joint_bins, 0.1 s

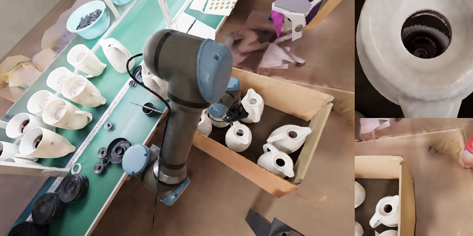R joints -74 -54 -111 -77 84 16, 377 -363 434, 49 2 -87, -2 -100 -3, 88. L joints -95 -132 -122 -25 78 130, 434 77 -159, -20 -20 -96, -73 69 0, 27. Camera 79 -7 764, 22 41 -89, 50 -83 -25

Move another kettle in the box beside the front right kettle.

128 128 128 128 128 128 255 127 128 128 128 128 127 0
